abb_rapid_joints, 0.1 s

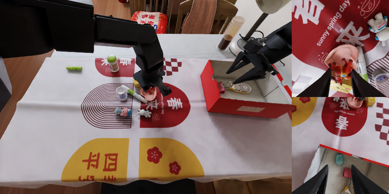R joints -72 60 82 -85 -51 75 25, 490 -268 161, -11 53 -84, 98 20 0, 41. L joints 78 -10 -106 78 35 -63 -40, 514 10 52, 0 0 -100, -60 80 -1, 35. Torso joints 80. Base. Camera 217 23 500, 49 0 -87, 1 -100 1
T_ROB_R: MoveAbsJ [-72.2,60.1,81.8,-84.8,-50.6,74.7,25.0], vmax, fine, tool0;
T_ROB_R: g_MoveTo 40.9;
T_ROB_L: MoveAbsJ [78.4,-10.2,-106.1,78.0,34.7,-63.5,-39.6], vmax, fine, tool0;
T_ROB_L: g_MoveTo 34.8;
Set_torso [79.9];
Set_base [0.0,0.0,0.0];

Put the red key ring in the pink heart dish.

T_ROB_R: g_MoveTo 41.1;
T_ROB_L: MoveAbsJ [78.3,-10.1,-106.0,77.6,32.7,-63.6,-38.7], vmax, fine, tool0;
T_ROB_L: g_MoveTo 28.9;
